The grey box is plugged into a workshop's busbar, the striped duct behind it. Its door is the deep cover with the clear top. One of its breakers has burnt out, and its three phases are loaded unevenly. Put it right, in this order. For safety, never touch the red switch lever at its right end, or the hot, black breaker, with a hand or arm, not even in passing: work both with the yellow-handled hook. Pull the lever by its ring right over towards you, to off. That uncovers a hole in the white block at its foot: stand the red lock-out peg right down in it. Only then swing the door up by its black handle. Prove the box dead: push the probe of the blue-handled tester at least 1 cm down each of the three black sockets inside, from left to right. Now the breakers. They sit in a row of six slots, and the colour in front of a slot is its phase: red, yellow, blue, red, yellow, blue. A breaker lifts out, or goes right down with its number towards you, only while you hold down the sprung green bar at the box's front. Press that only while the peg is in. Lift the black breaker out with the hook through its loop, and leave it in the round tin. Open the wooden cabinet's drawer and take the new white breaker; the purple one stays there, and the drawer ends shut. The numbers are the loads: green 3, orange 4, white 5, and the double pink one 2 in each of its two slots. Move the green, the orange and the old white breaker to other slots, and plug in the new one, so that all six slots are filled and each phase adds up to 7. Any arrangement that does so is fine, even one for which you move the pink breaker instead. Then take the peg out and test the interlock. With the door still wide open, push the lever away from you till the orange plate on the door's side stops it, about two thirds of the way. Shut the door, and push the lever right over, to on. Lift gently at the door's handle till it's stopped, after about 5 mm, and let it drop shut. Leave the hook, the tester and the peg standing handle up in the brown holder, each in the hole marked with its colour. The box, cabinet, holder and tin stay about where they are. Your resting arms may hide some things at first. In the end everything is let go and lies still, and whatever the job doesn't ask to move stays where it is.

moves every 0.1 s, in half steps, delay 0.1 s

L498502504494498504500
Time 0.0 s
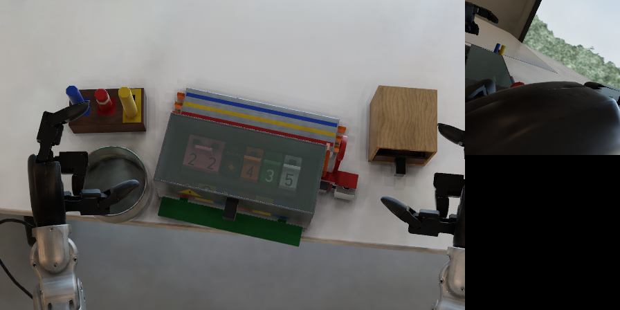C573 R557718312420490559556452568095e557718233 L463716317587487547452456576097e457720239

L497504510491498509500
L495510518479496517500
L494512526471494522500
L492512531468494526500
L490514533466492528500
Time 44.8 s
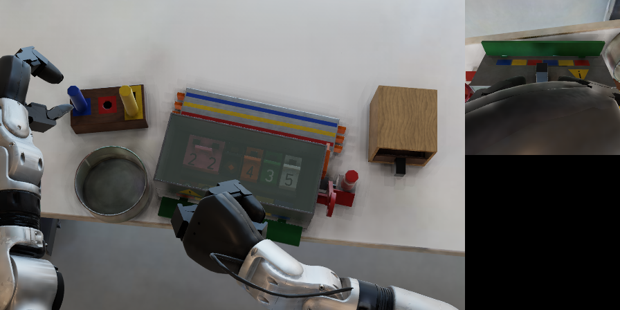C573 R501729298510591541402502521035e558709260 L444730340567571523464503593035e445696271

hold
hold
hold
R500508504 L506506502
R500514506 L510512503
R503528508 L520522507
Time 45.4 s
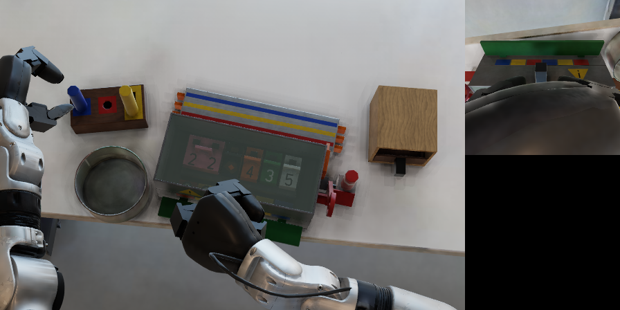C573 R501729299510591541402501522035e558709260 L444730340567571524464503593035e445696271

R503538510 L527530510
R503540512 L523526509
R503536512 L514518507
R501526508 L506510504498502504463
R500518504 L504504502498502502463
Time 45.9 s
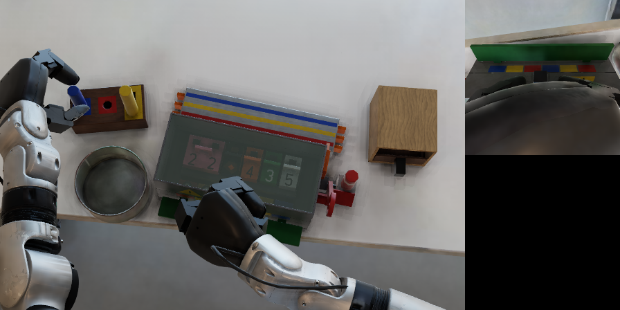C573 R502736302510590541402501522035e558710259 L448735341568570524463503593031e449697272

R500508500500498502462 L502502502498502502476
R500504498500498502462 L504502502498502502488
R498502496500498502475 L502502502498502502488
R496500496500498502487 L504500500500502502488
R496500496500498502487 L504502500
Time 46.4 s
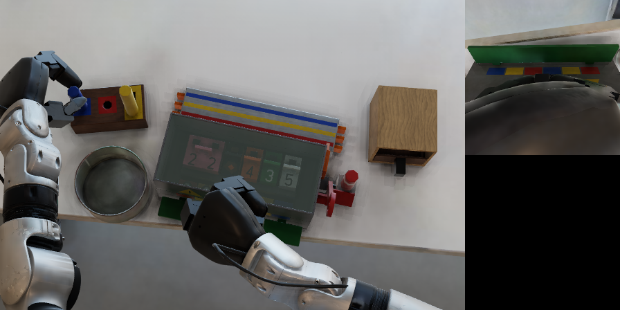C573 R502738302510590542403501522016e558711259 L448735341568570523464504593015e449697273

R496500496498498500487
R496500496 L500500500
R496500496 L500498500
R496496498 L500488500
R498492500 L500480500
R499472508502498500490 L500468500
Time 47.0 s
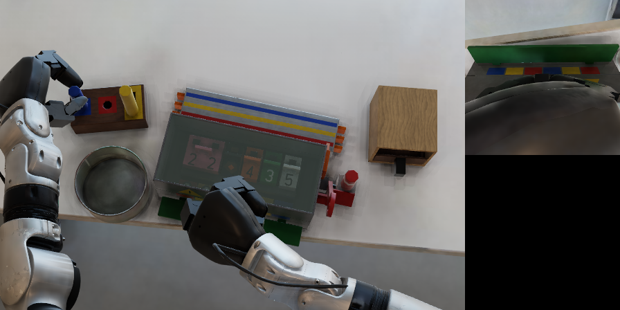C573 R502738302510590541403501522016e558710259 L449734342567570523464503593015e449697273

R499454516 L500464500
R502440526 L500456498
R504434534504500502490 L500452498
R507434542506500504490 L500456500
R509436550506502504490 L500462500
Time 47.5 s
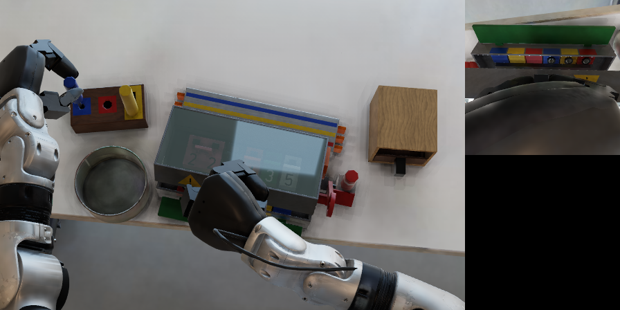C573 R503729306511590542402503520017e558706263 L449726341566571523465503594015e446695272

R512442555506502504490 L500474500
R514448561506502502490 L500484500
R516454567506504502490 L500490502
R517462571506504502490 L498492502
R519470573504504502490 L496492502
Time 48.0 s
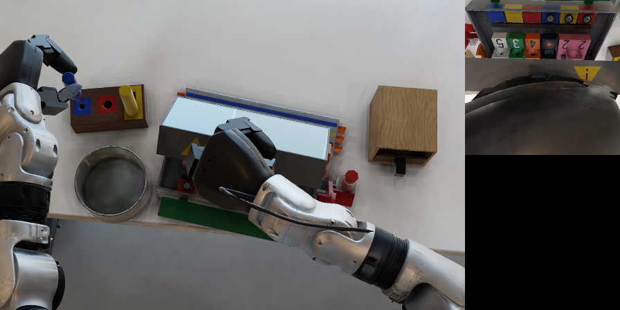C573 R504719317511588546402502520017e559700270 L449723341567571522465503594015e445694272

R519478575504504502490 L498494500
R521486575 L498496500
R523494575502504502490
R523502573502504500490
R522506565502504500490
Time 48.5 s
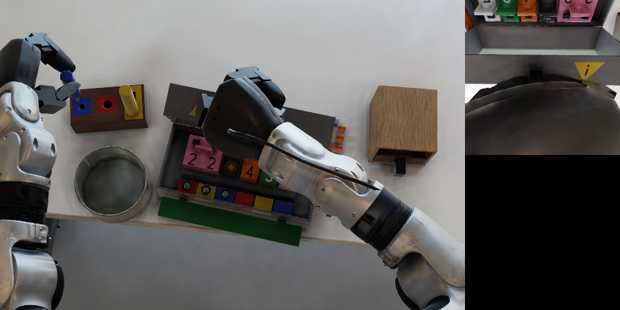C573 R507716332510586549402501520018e556694275 L449722342567570523464503593015e445694272

R519506549
R519508539
R516508535502504498490
R516508533
R516506525
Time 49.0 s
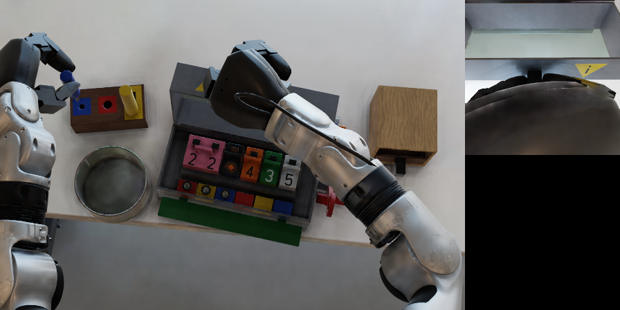C573 R509718341509586550402499520018e551691278 L448722342567570523464503593015e445694272

R515504521502502496490
R513504521
R515504521
R513504519
R513502517
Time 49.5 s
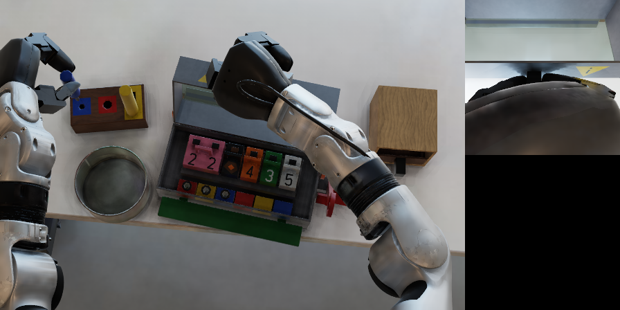C573 R509720345509585551402499519019e548690279 L448722342567570523464503593015e445694272

R513502517
R513500513
R513498509
R510496505
R510494505
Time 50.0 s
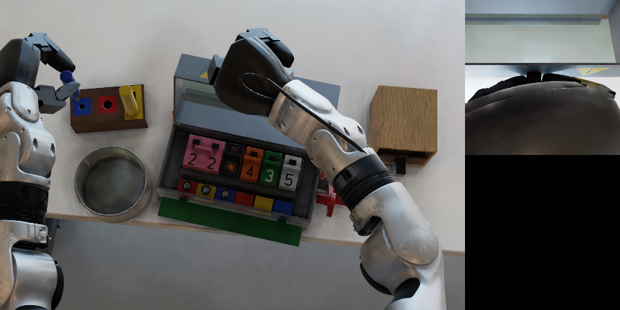C573 R510721346509585551402499519019e546689280 L448722342567570523464503593015e445694272

R510494505
R510496505
R510496505
R510496505
R510496505
R508496505
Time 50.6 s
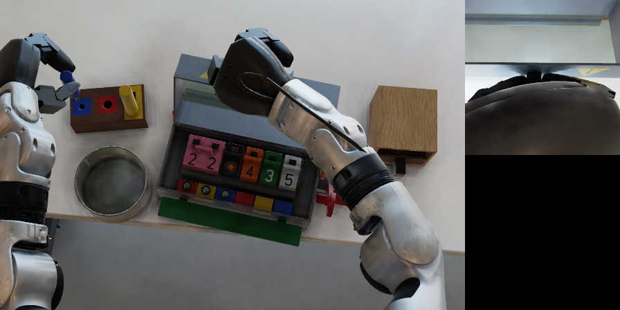C573 R510721346510586551402500519019e546689280 L448722342567570523464503593015e445694272

R508496505
R508496505
R506496506
R506496506
R506496504
R504496504
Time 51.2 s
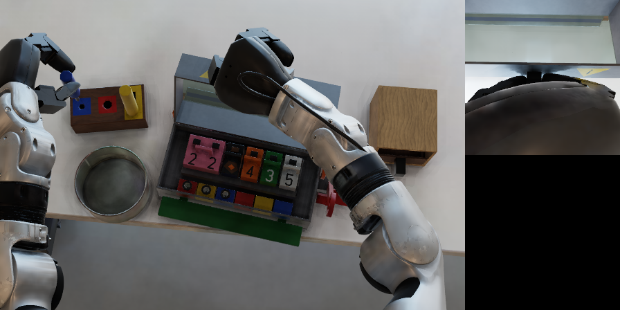C573 R510721346510586550402501519019e546689280 L448722342567570523464503593015e445694272

R504496504
R502498502
R500496502
R502496502
hold
hold
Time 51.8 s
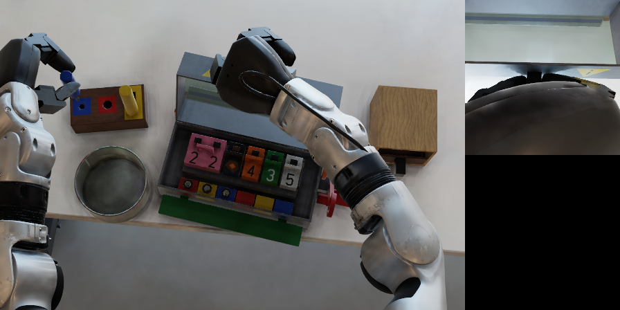C573 R511721347511586550402501520019e546689280 L448722342567570523464503593015e445694272

hold
hold
R498498500502500502526
R498498500502500502526
R494502496500498502521
R479512487496492500514
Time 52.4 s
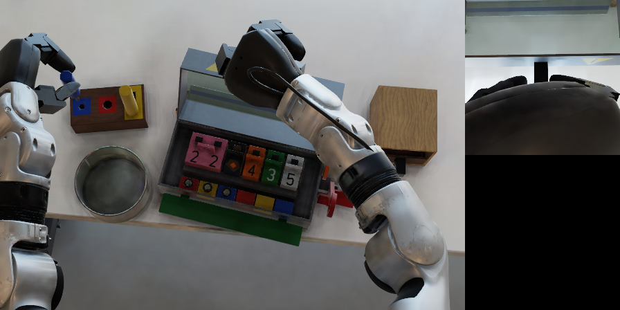C573 R513719349513584553403500524028e547688280 L448722342567570523464503593015e445694272

R481512489496492500510
R490510493496496500508
R496508494498498498506
R498504496498500498505
R498502498500500500505
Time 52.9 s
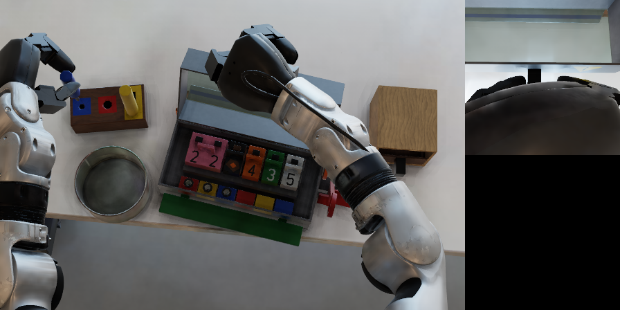C573 R511721347511585552402500521035e546689280 L448722342567570523464503593015e445694272

R502502500500500500505 L510498493500506502490
R500500500500500500505 L519496485498512502490
R500488494500500500505 L538492469498524500490
R499478488500500500505 L555490458498534500490
R492462476500500502505 L567486452498542500490
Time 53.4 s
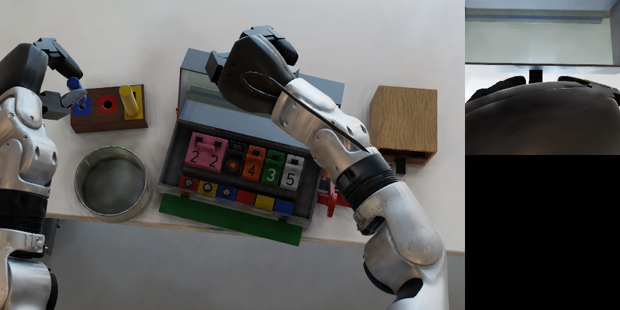C573 R512720347513585552402502521035e547689280 L452722338569571516473504596015e443695270

R488452469 L571484451498544498490
R486462477 L546490469498528498490
R490474473501498508500 L548492467498528498490
R500482466501500508500 L553492458498534500490
R498482474503500508500 L540494467500526500490
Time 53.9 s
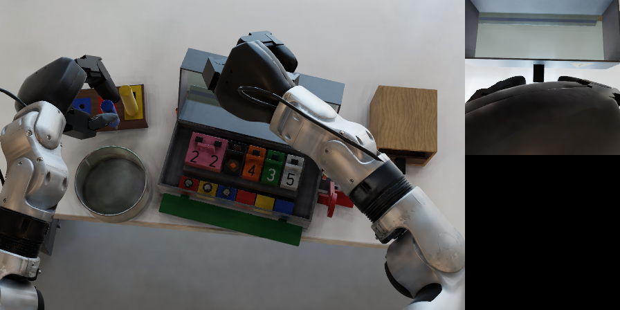C573 R511714341513585551402502521035e553690278 L464719329571570496499506600015e440696265

R502484462505502512500 L544492467500528498490
R511494447505506516500 L552494461498532498490
R507492457505504514500 L540496467498526498490
R505484454509502515486 L536496472498524500490
R514488443509506515486 L536496470498524500490
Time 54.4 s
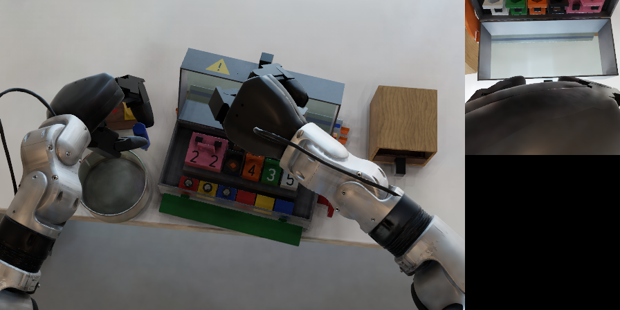C573 R513715331508585552403495523035e561695272 L474718321569570480521507597015e439696263

R518492435509506517491 L542496467498526500490
R514484435511504517478 L538496469500524498490
R514486441511506515480 L532500474498522498490
R513486447509506513487 L531498476498520498490
R509486459509504511500 L525498480498516498490
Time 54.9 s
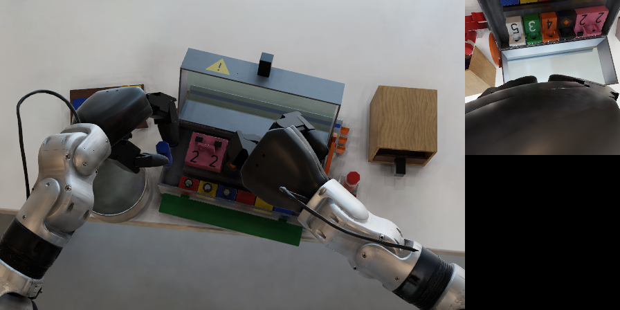C573 R517716317501584554405484527009e569701261 L481718315564570467538508592015e439696263

R510488473509502509500 L519496489500510498490
R509492477507502508495 L515500491500508498490
R507494480506502506494 L516504493500506498490
R507494480504502506500 L514506493500506498490
R507496482504502506500 L512506495500506498490
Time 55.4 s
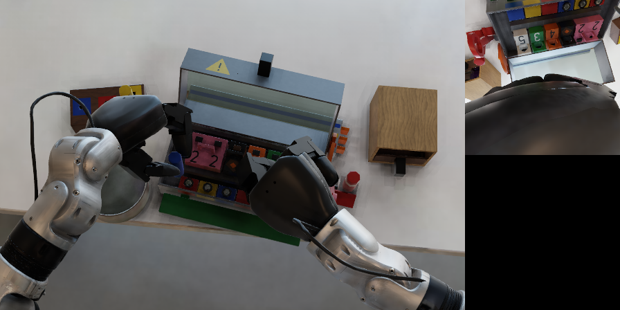C573 R518715310498582557406478527000e572703255 L485718312561569462546509589015e439696264

R507496484504502504500 L510506495
R505496490 L506510498
R504496496 L504514500502502498490
L502512502
L500508504
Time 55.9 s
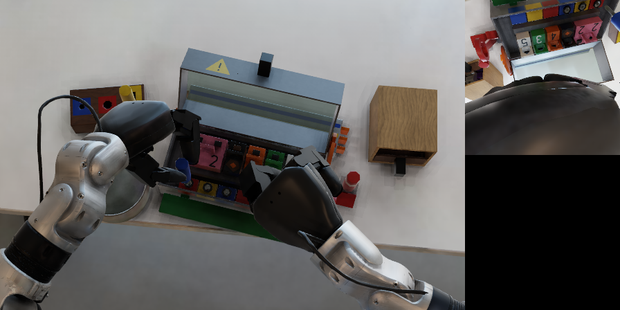C573 R519715308497581558407476528000e573703252 L487720311560569460549508587015e440697263

L498504504
L498504502
L498504504
L498502504
L498502504
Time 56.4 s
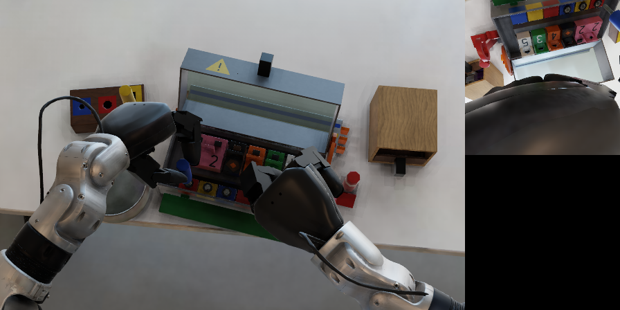C573 R519715308497581559407476528000e573703252 L487720311560569459549508587015e440698263

hold
hold
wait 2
L500502502500504500490
L500504504498508500490
L502506504498512500490
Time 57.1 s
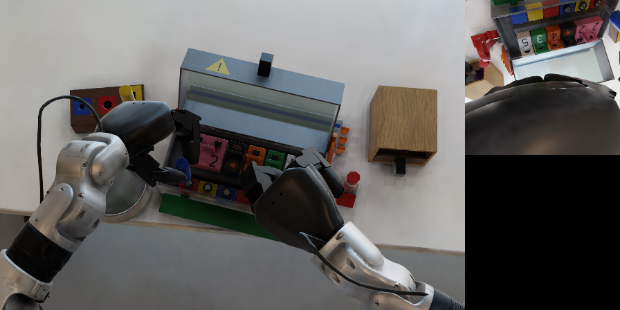C573 R519715308497581559407476528000e573703252 L486721311560569460549508587015e440698263

L504506504498514500490
L504504502500510500490
hold
hold
hold
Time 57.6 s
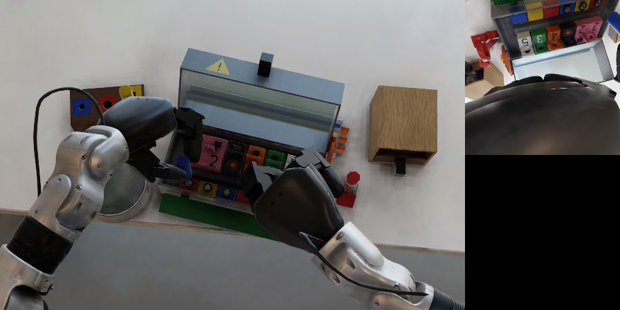C573 R519715308497581559407476528000e573703252 L487722312558568456554508584015e441698264

hold
L502502500
L502504500
L502506500
L502508502
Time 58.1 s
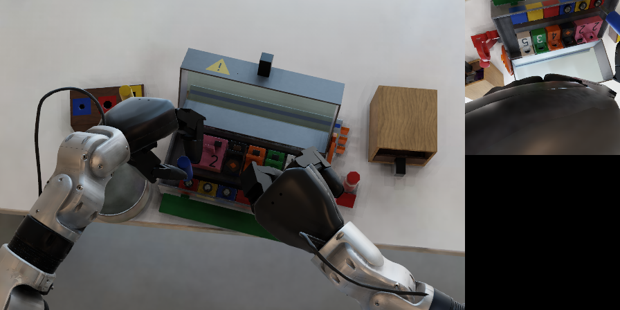C573 R519715308497581559407476528000e573703252 L487722312558568455555508583015e441698265

L500508502
L500508500
L500508500
L500510500
L498514498
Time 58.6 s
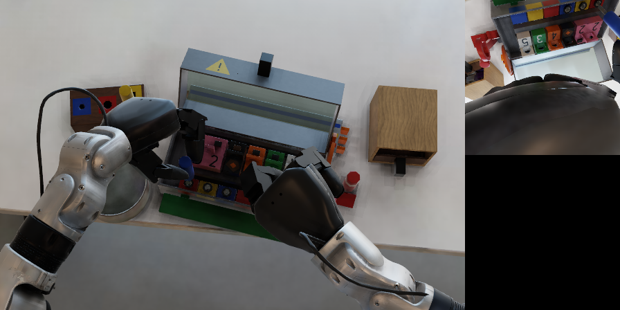C573 R519715308497581559407476528000e573703252 L487723312558569456555507583015e442699265

L498516498
L498518498
L500518500
L500516500
L500514498
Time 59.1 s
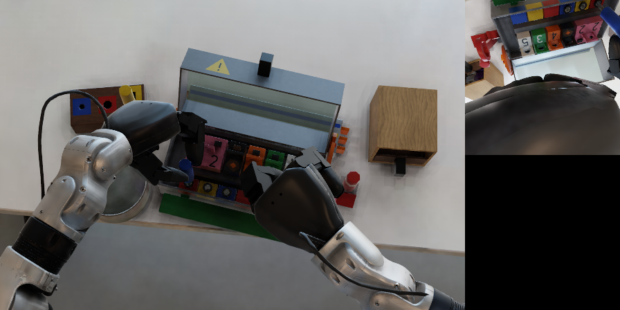C573 R519715308497581559407476528000e573703252 L487726312557569455555508583015e442699264

L500514498
L500510498
L500506500
hold
hold
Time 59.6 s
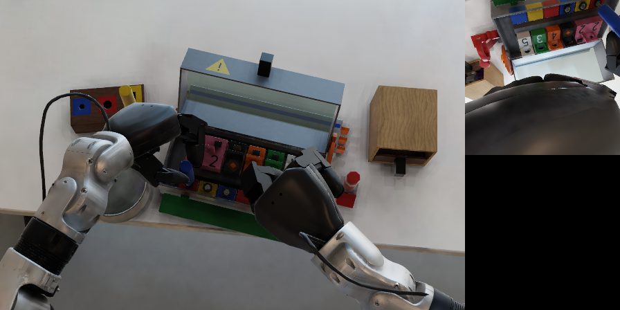C573 R519715308497581559407476528000e573703252 L487728312558569455555508583015e442700264

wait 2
L500494498
L500484498
L502466498
L504450498
L516454497
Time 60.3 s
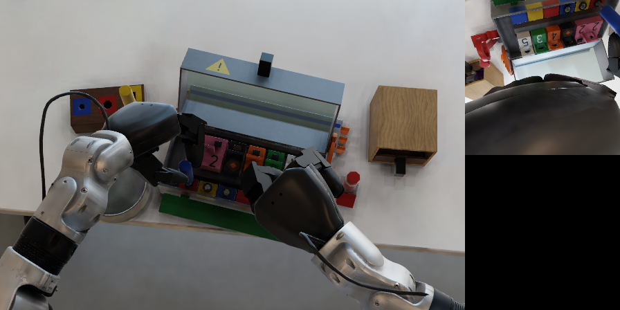C573 R519715308497581559407476528000e573703252 L487725312557569455555508583015e442699264

L522468493
L524478492
L516486495
L514494495
L514502495
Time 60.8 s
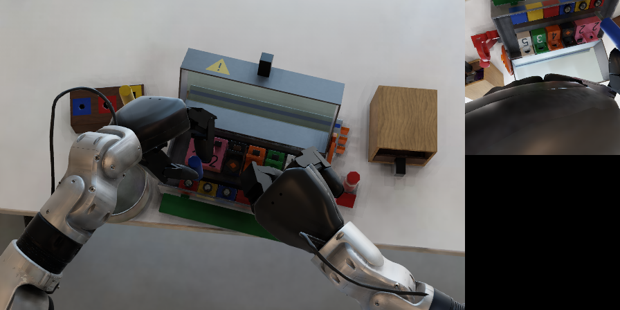C573 R519715308497581559407476528000e573703252 L491720311558569456555508583015e442698266

L518504493
L514504495
L508504497
L504508500
L502506500
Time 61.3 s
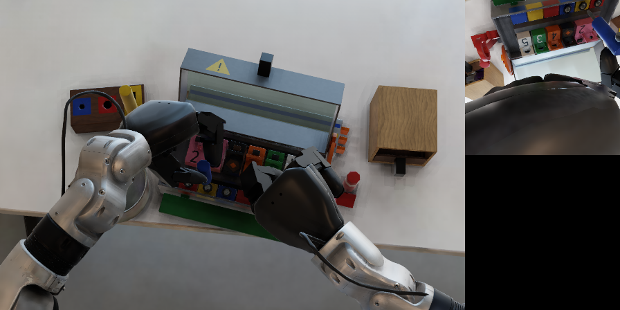C573 R519715308497581559407476528000e573703252 L493721310558568455555508583015e443699266

L500506500
L498504500
hold
hold
hold
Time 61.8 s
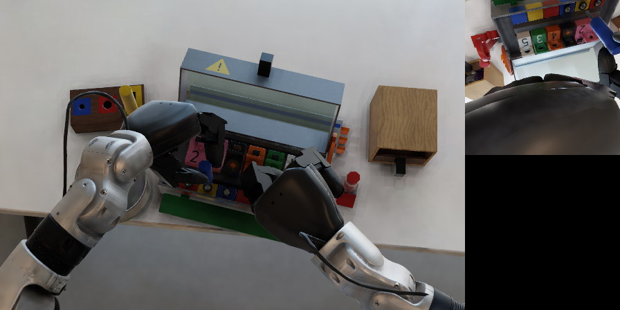C573 R519715308497581559407476528000e573703252 L493721310558568455555508583015e443699266

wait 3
L500502500
L500506500
L500508502
L502510502
L502508502
L500506500
L500506500
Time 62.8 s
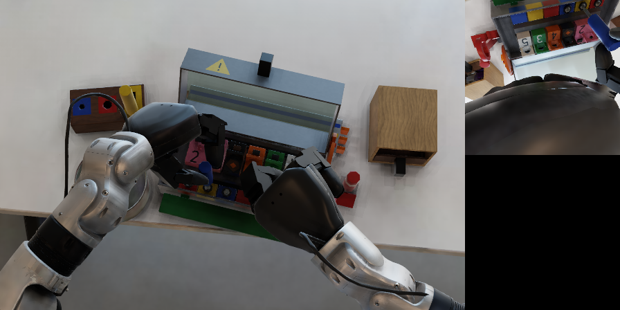C573 R519715308497581559407476528000e573703252 L493723311558568455555508583015e444700266

L500508500
L500510500
L500512500
L502514500
L502516500
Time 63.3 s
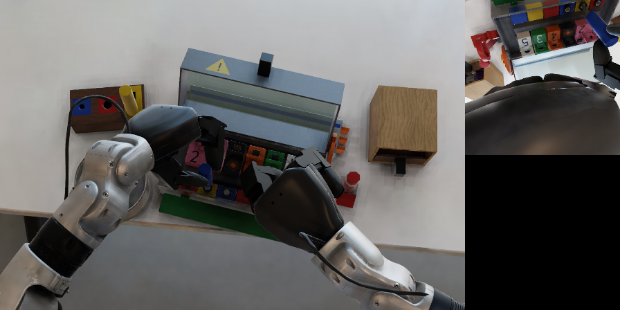C573 R519715308497581559407476528000e573703252 L493725311558568456555508583015e444701265

L500514500
L500512500
L500510500
L500506500
hold
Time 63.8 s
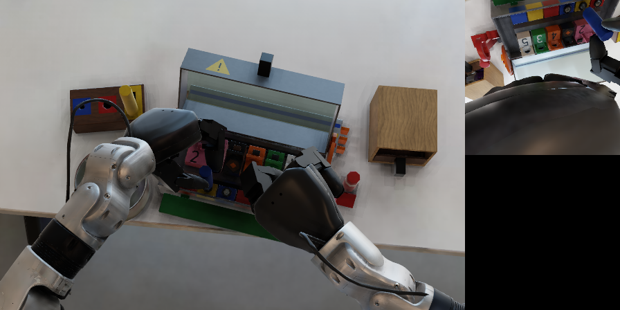C573 R519715308497581559407476528000e573703252 L493728311558569456555508583015e444702265

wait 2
L502492500
L502484500
L504464498
L506448500
L516452497498498498490
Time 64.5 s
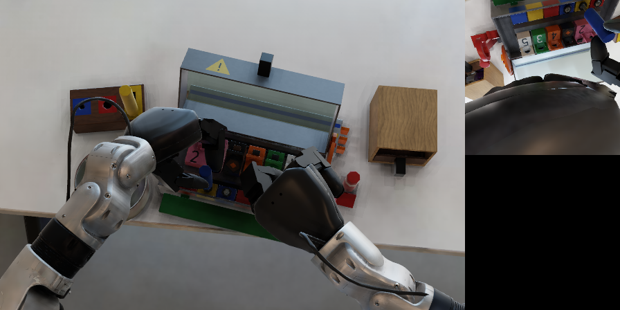C573 R519715308497581559407476528000e573703252 L493726310557569455555509583015e444701266

L522466495
L524478492
L516486493
L516494495
L516500495
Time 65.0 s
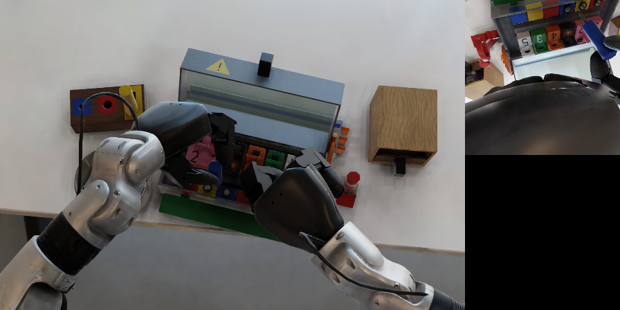C573 R519715308497581559407476528000e573703252 L497720310558568455554509584015e445700268

L518502495
L516502497
L510504499
L506506500
L502502502
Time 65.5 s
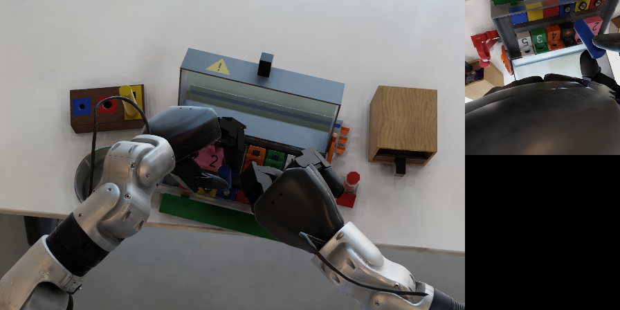C573 R519715308497581559407476528000e573703252 L500721309558568455554509584015e447701268

L502502500
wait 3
L500502500
L500504500
L500506500
L500506500
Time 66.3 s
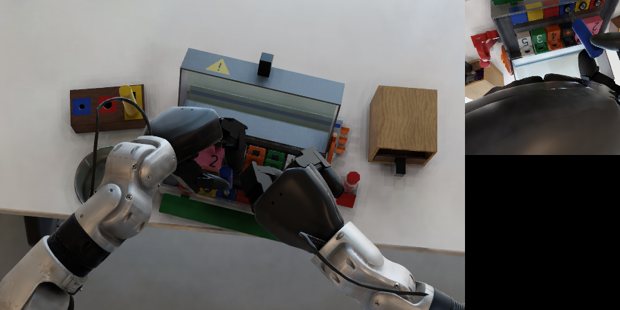C573 R519715308497581559407476528000e573703252 L500722309558568455554509584015e447701268

L500508498
L500508500
L500510500
L500512500
L500514500
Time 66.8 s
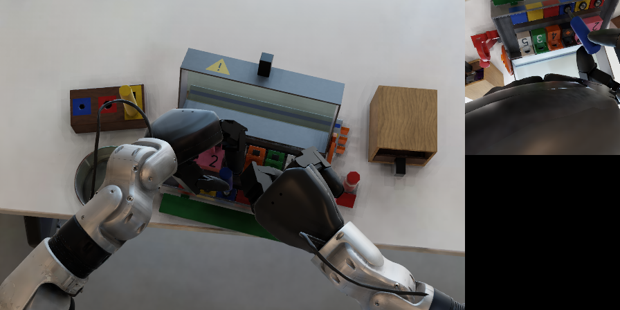C573 R519715308497581559407476528000e573703252 L500724309558568455554509584015e447702267

L500516500
L500514500
L500514500
L500514500
L500510500
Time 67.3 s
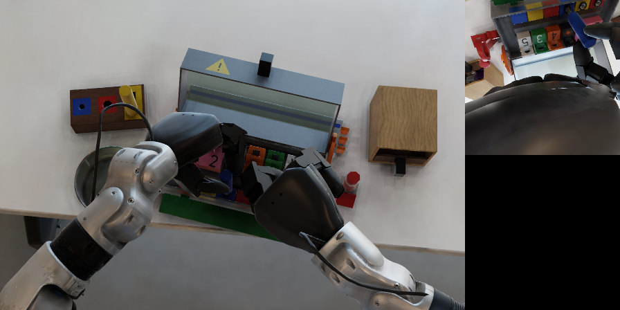C573 R519715308497581559407476528000e573703252 L500727309558568455554509584015e447703267

L500504500
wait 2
L502490500
L502480498
L498460500
L494444500502500500490
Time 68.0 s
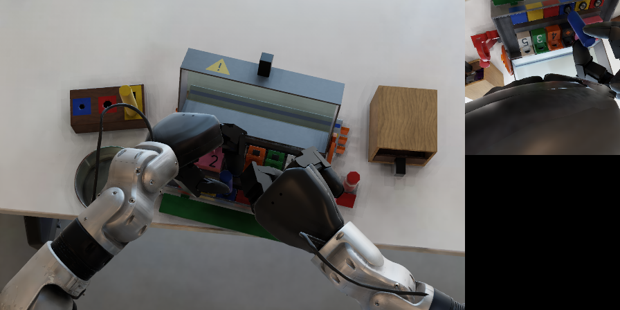C573 R519715308497581559407476528000e573703252 L500726309558568455554509584015e447702267

L480452507500490500490
L469466512500480498490
L449476523500470498490
L436482532500462498490
L430484541500458496490
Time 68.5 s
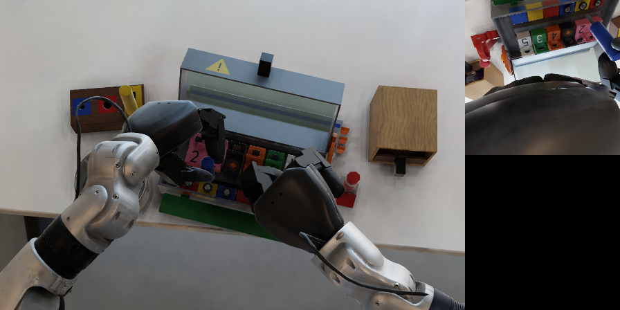C573 R519715308497581559407476528000e573703252 L493719312562569463543510590015e444700267

L429486545500456496490
L448490533500468498490
L448494535500468498490
L442496540500464498490
L450496533500470500490
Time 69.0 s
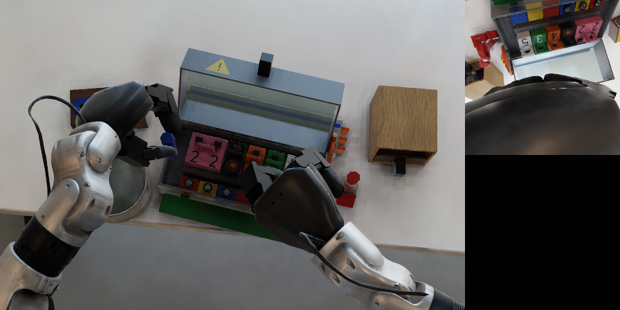C573 R519715308497581559407476528000e573703252 L481718319570569481518509598015e442698265

L448496537500468500490
L441494546500462500490
L450494539502468500490
L448498537502466500490
L443498544502462502490
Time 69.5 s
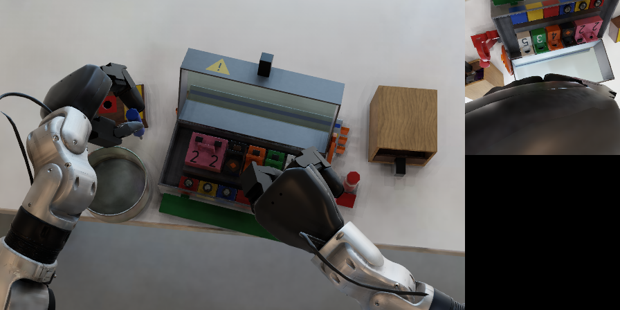C573 R519715308497581559407476528000e573703252 L470718327573568497494510599015e443698267

L452498537502470502490
L446502536500468502490
L440504540502464500490
L450500533502470500490
L454502529500472502490
